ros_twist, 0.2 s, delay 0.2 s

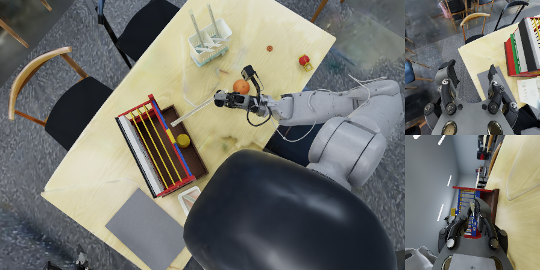R 345 -282 115, 90 43 5, 8 -6 -100, 4. L 378 354 299, 80 -34 -50, -39 -92 0, 69. Camera 196 -3 1179, 10 -13 -99, -80 -60 0

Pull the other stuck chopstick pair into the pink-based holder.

right_twist: {linear: {x: -0.042, y: 0.050, z: 0.089}, angular: {x: -0.32, y: -0.36, z: 0.55}}
right_gripper: {position: 0.000}
left_twist: {linear: {x: 0.000, y: 0.000, z: 0.000}, angular: {x: 0.00, y: 0.00, z: 0.00}}
left_gripper: {position: 0.069}
